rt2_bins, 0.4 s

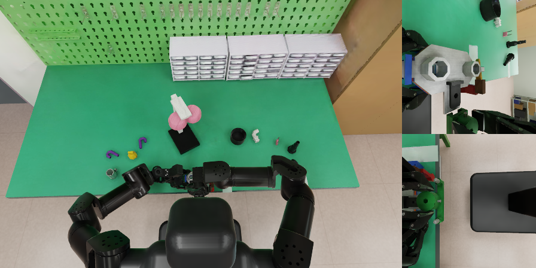R 297 5 102, 0 0 -100, -2 100 0, 34. L 376 40 25, 3 -82 -57, -100 -3 -1, 56. Camera 28 -7 1248, 45 0 -89, 0 -100 0

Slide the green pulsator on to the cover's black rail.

0 129 129 127 129 127 127 206 128 128 128 128 128 128 152
